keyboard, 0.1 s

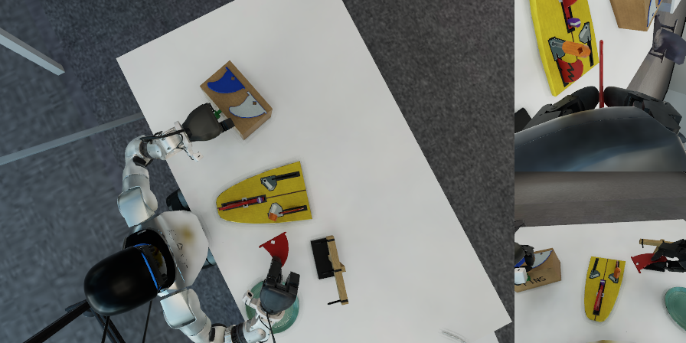R 57 832 -198, 8 57 82, -4 -82 58, 2, tips -20 77 118, -20 95 119, -53 48 55. L -106 854 162, 29 96 5, 93 -29 20, 0, tips 20 79 117, 25 96 115, 58 47 55. Camera 1049, 0 100 4, 100 0 0

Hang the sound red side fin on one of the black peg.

R> d3 f2 s2 i2 j4 x2
